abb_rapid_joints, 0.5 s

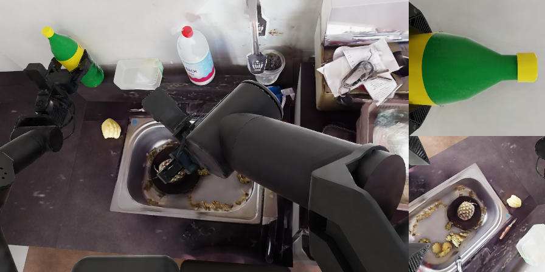R joints 20 -156 -41 -122 -149 32 1, 361 7 407, 17 42 -89, 78 -61 -14, 103. L joints 90 138 37 -54 127 -36 -2, 758 449 282, 98 0 -19, 0 -100 0, 84. Camera 146 -199 1115, 34 20 -92, 7 -98 -19
T_ROB_R: MoveAbsJ [19.8,-155.9,-40.6,-122.0,-148.8,32.1,0.7], vmax, fine, tool0;
T_ROB_R: g_MoveTo 103.0;
T_ROB_L: MoveAbsJ [89.9,137.9,37.1,-54.4,127.4,-35.7,-1.8], vmax, fine, tool0;
T_ROB_L: g_MoveTo 83.5;

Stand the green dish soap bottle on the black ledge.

T_ROB_R: g_MoveTo 102.6;
T_ROB_L: MoveAbsJ [90.0,137.8,37.1,-54.2,127.5,-35.9,-2.0], vmax, fine, tool0;
T_ROB_L: g_MoveTo 102.7;
